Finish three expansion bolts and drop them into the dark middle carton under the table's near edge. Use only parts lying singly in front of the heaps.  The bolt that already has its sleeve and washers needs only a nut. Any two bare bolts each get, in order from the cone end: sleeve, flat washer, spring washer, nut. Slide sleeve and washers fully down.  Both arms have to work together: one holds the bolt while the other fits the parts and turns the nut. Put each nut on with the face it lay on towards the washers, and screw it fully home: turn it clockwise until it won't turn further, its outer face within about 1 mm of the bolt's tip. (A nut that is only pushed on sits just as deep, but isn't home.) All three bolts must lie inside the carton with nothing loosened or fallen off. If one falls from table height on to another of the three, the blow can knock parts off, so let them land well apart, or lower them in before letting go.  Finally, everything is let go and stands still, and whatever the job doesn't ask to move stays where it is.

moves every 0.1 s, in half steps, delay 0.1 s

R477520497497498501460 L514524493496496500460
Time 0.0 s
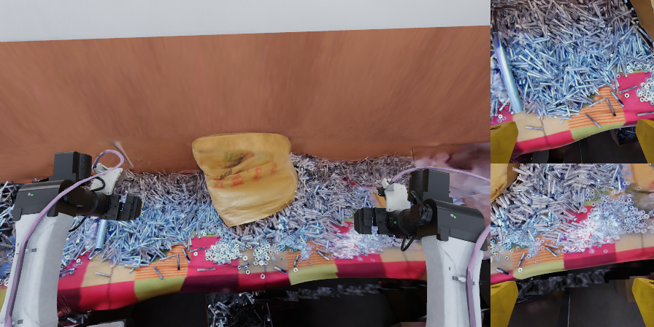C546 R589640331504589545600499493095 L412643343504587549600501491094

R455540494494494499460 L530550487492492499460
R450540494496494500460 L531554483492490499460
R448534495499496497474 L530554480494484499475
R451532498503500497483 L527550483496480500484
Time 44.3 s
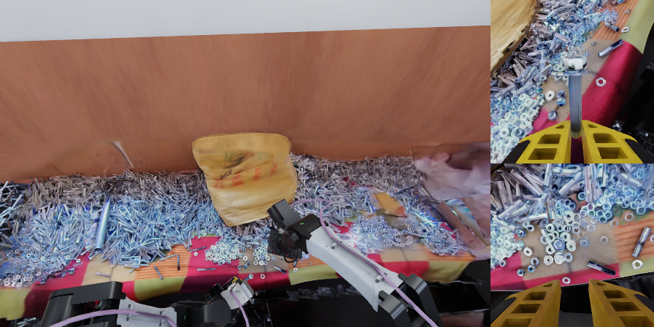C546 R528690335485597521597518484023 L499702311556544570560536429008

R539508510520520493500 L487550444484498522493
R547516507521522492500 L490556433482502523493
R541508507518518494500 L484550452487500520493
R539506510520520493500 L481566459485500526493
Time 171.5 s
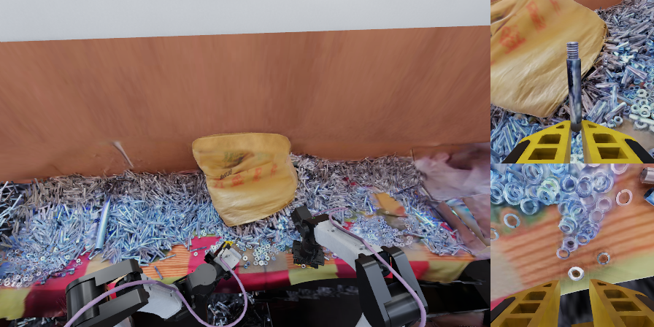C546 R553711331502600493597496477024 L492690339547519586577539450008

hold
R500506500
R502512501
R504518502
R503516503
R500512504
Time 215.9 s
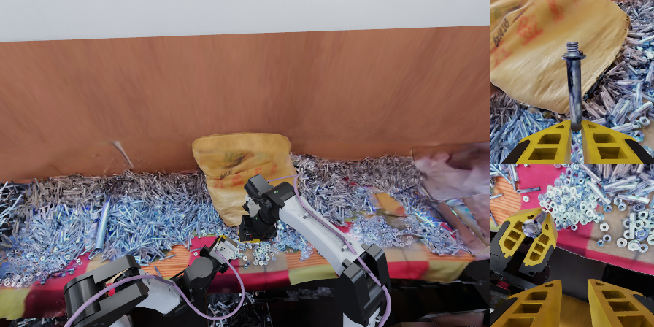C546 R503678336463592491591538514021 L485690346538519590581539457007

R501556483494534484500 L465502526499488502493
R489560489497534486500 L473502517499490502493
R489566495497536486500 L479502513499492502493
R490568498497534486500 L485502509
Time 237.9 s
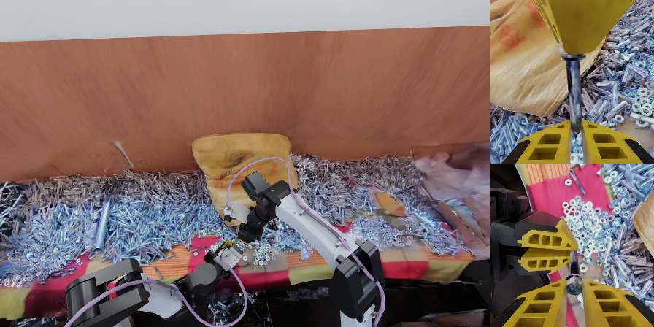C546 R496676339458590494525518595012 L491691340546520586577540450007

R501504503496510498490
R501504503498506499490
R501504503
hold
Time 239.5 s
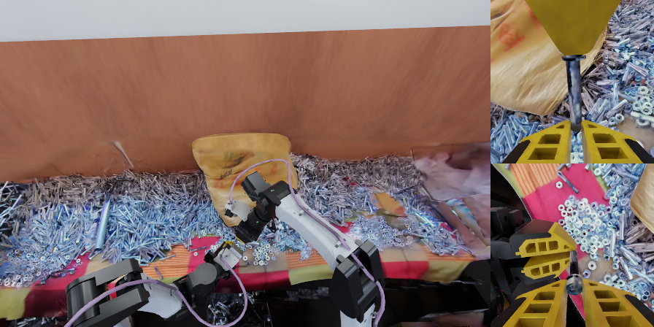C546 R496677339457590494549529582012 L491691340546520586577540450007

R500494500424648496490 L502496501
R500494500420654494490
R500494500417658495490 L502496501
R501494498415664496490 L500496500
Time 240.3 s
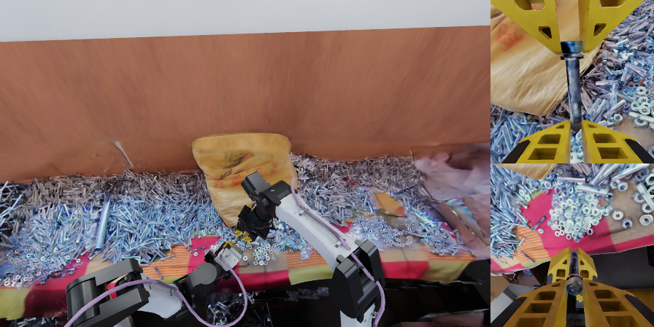C546 R498678341455589493579536450012 L492691340547520586577540449008

R499492497470556500490 L499496502
R499492497482532501490 L499496502
R499492497487522501490 L499496502
R499492497491516501490 L500496500
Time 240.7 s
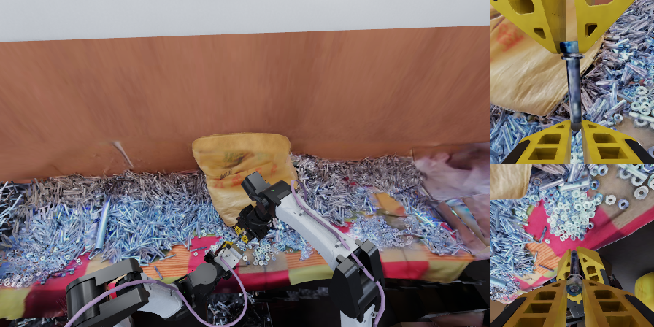C546 R499678341454589494564528428012 L492691340547520586576540449007

R499492497491512501490
R499492497493510501490
R499494497496506500490
R499496497
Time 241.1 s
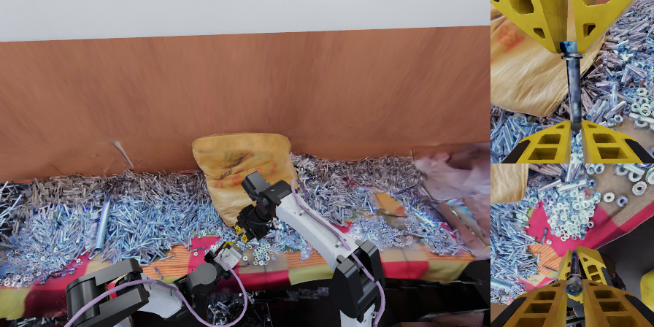C546 R499678341454589494560526424012 L492691340547520586577539449007

hold
hold
hold
hold
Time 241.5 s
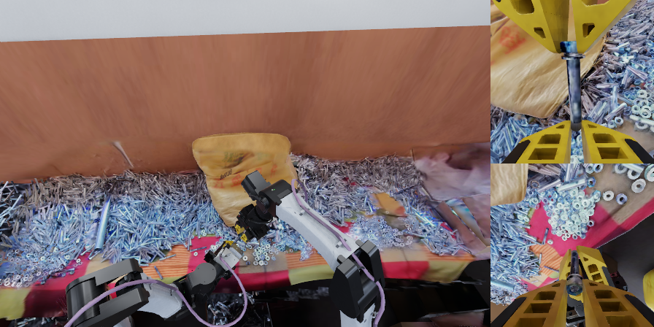C546 R499677341454589494559525423012 L492690340547519586577539450007

L498504499
R501502498500498500514 L498504499
R501502498500498500512 L498504499
R501502498500498500510 L497504501
L494522498494500508493
R501498498502494501500 L492532494493502512493
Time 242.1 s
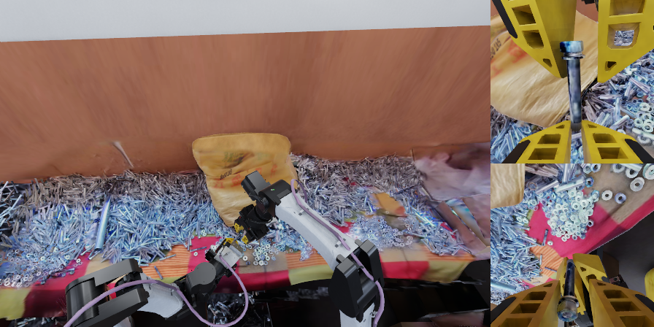C546 R499678341455589494557524421023 L493686341546514588579537452007

R501498498502494501500 L492532494493502512493
L493532495493502512493
L493528495493502510493
R504488500 L496522494494502508493
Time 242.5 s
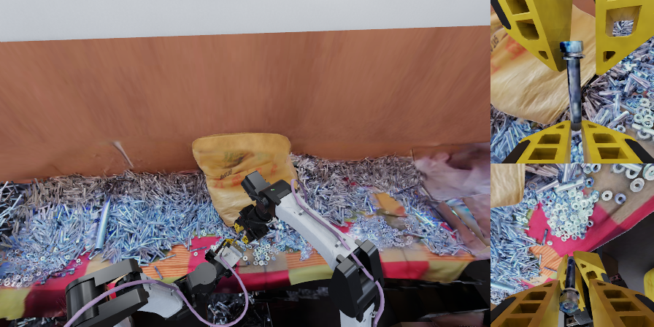C546 R499678341455589494558524422023 L492688340546516587579539451007

R509478499 L498514495496502505493
R519474510502502501500 L501506498
R526474520504504502500
R542476529504508502500 L502502490498502499493
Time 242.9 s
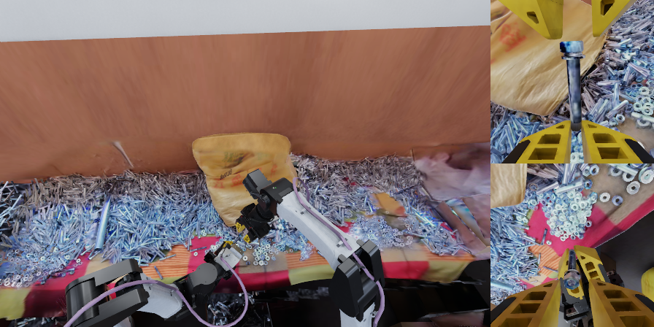C546 R501676342455589494558524422023 L491691340545520587577540450007

R554478532504510502500 L501506478497504501493
R562476529506510502500 L497516455491506505493
R564474523507510503500 L499524436486508507493
R559474505507506503500 L497530425483508510493
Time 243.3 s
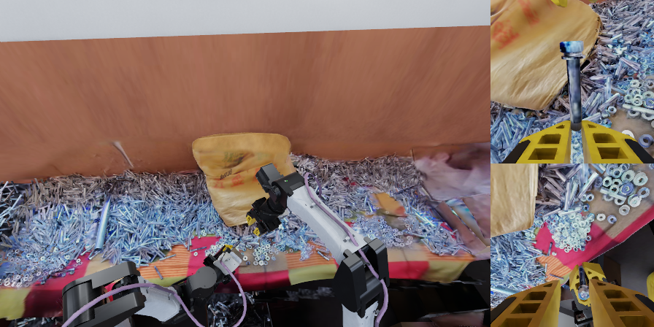C546 R510676347456590497553523419023 L492693335548523584574541446007

R554474491507506503500 L490538422481506514493
R548474486509504504500 L484544426480504517493
R543476486509504504500 L481548427480502517493
R538478492509504504500 L479550428479500519493
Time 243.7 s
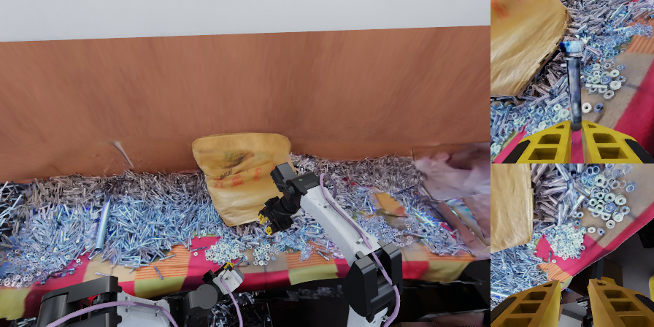C546 R519675347456590499550523417023 L493696321555533577566539436007

R537480496509504504500 L478554425479500519493
R525482498509502504500 L476544450484496517493
R524482495511502505500 L474542450484496517493
R524480495511502505500 L473542445484498517493
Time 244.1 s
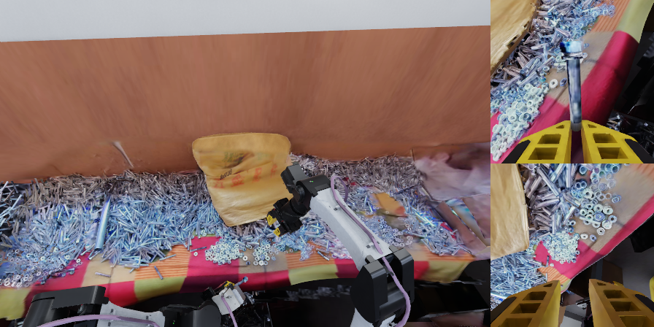C546 R525675346456590500548523415023 L493702309556544570559537428007

R529480493511502505500 L478540430482500516493
R520478498511502505500 L482530451488498512493
R519480497509502504500 L482532455487496514493
R517482496508502506500 L488532451486496513493
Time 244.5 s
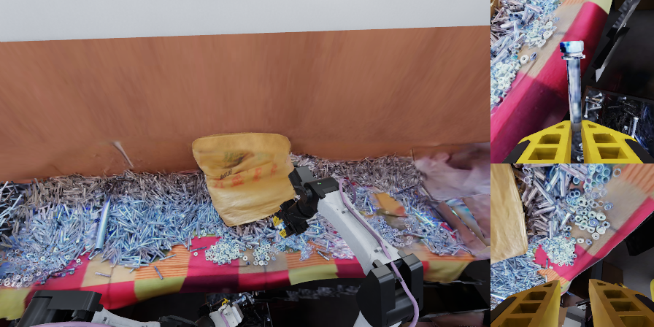C546 R530675345456590502547525415023 L490709297556555562551535422007

R519484495508502506500 L492534442486500513493
R519482495508502506500 L489550443482502516493
R512480497511502505500 L482566451480504522493
R508480497509500504500 L485560463481502518493
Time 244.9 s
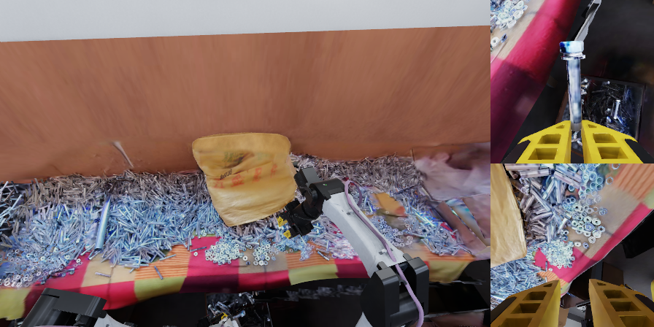C546 R533675345456590503545525414023 L489715288554564555546532417007

R506482496508500506500 L488568471480506517493
R507482499508500506500 L492574479476508516493
R508482497508502506500 L494570484478508515493
R505482498509502504500 L491576490478510515493
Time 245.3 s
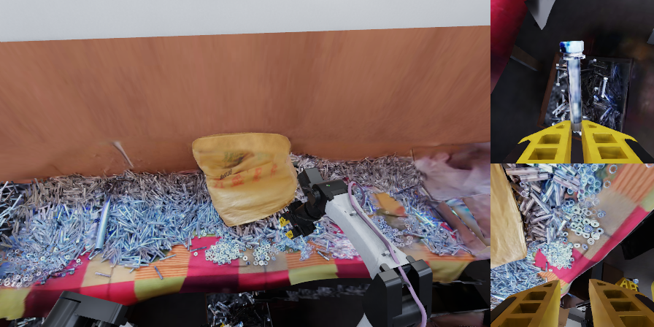C546 R535675345456590504545525414023 L486726283549575545539527412007

R503480497509500504500 L492578492477514512493
R503482499509500504500 L495574496480514511493
R504484500507500503500 L493576495477516512493
R505484498507502505500 L504576491476518509493
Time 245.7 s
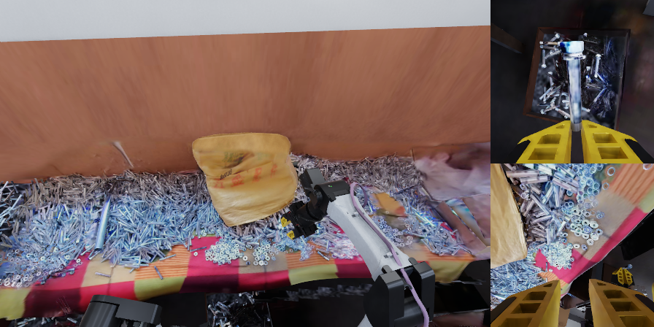C546 R536675344456590504544526414023 L483739282542584534533521408007

R503482497507500505500 L503570493479518508493
R502482496507500505500 L504574491479518508493
R502482496507500503500 L510574491478518506493
R500482496507500505500 L514568493481516505493
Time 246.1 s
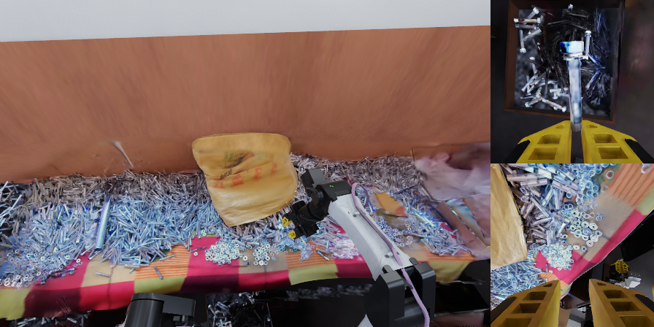C546 R537675345456590505544526414023 L480751282536591521526512404007

R500482496507500505500 L507574494482516506493
R500484496507500505500 L505578493485516504493
R500484496507500505500 L502568494488512503493
R499484497507500503500 L498572495491510505493
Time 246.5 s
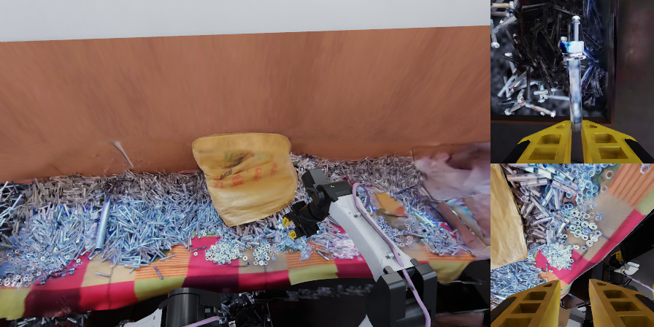C546 R537674344456590505544527414023 L481763282533594511520505402007

R499488502 L503574497493508501493
R498496504 L496568498495506502493
L491566501
L494556499
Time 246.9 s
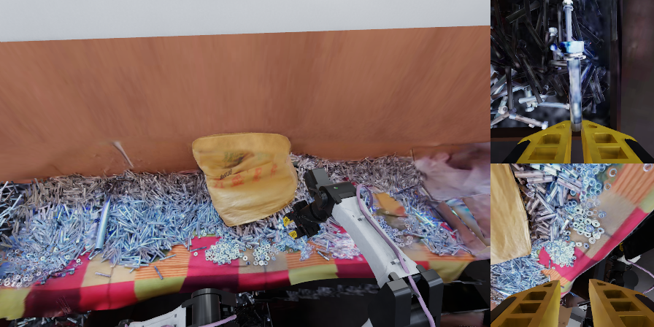C546 R537672344455589508544530415023 L481774281533594507517501401007

L498558499
L493546501
L491538501
L491534501
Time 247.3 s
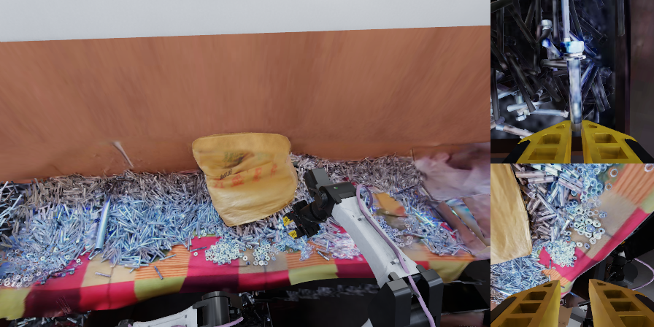C546 R537672344454589508544530415023 L482781281534594506516501401007

L491534501
L485534500
L483532499
L483532499
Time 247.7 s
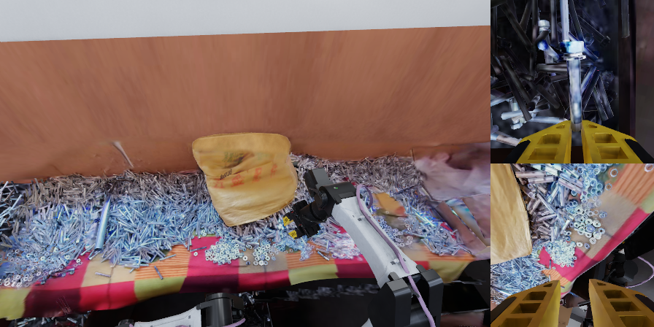C546 R537672344454589508544530415023 L483785281535594506516501401007

L481532498
L481530498
L480522500
L483518499
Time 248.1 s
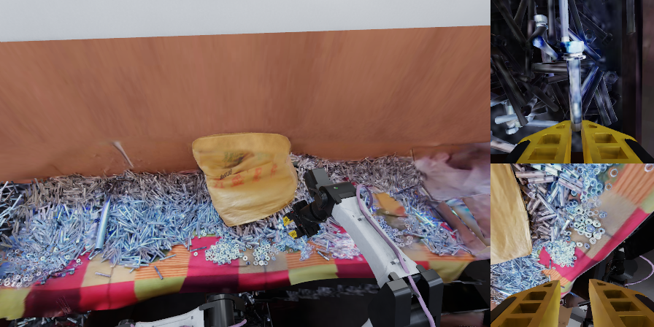C546 R537672344454589508544530415023 L483788281535593506516501401007

L483514499
L483514499
L480514500499500506493
L480514500499500506493
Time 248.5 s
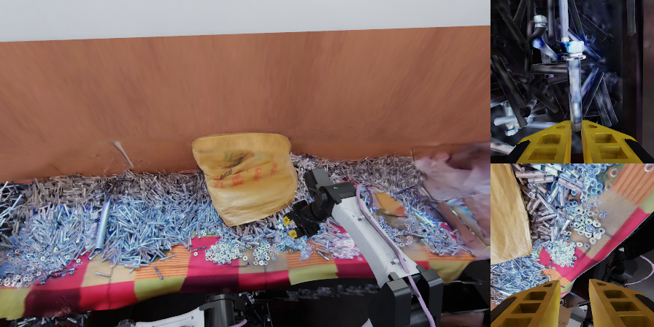C546 R537672344454589508544530415023 L483788281535593506516501401007

L481512498
L487508499
L494504499
hold
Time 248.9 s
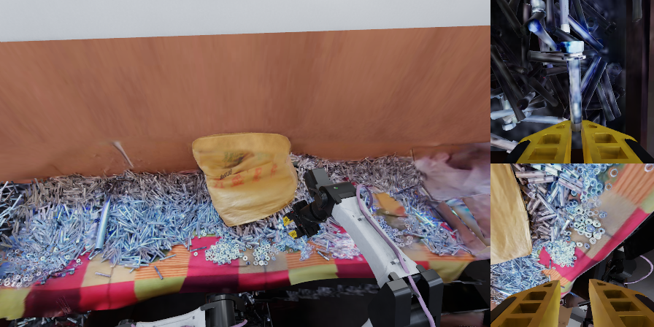C546 R537672344454589508544530415023 L481789281533594506516501401007

hold
L497502501499500502514
L497502501500500500514
L497502501500500500512
hold
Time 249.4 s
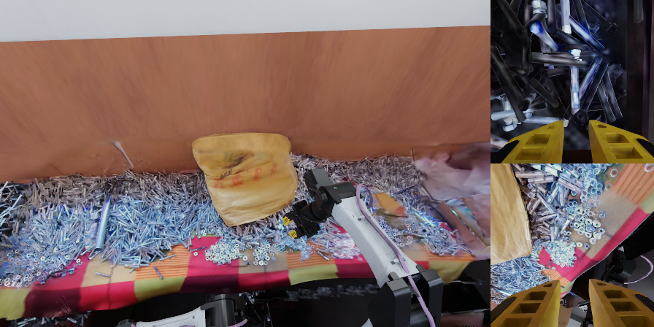C546 R537672344455589508544530415023 L481789281533594506516501401020

hold
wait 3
L503482499
L501468498
L500428500
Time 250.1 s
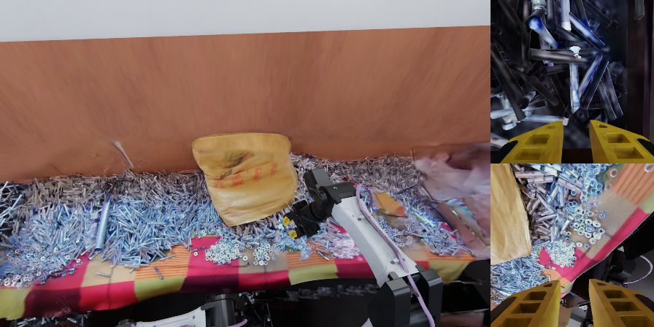C546 R537672344455589508544530415023 L480789281532594506516501401021

L511392500
L519364502
L516358503
L500362500
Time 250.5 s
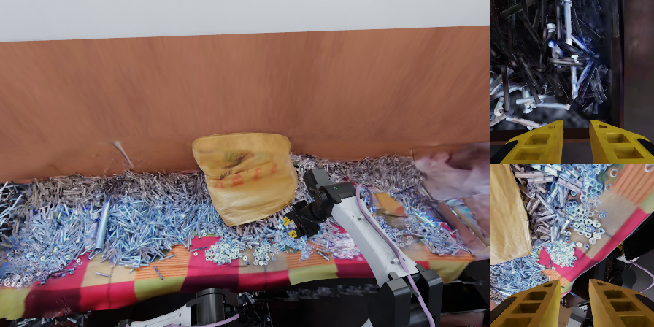C546 R537672344455589508544530415023 L482773281535593507516501401021

L486368496499500508500
L476378494497500512500
L470386494497500516500
L462420492496500520500
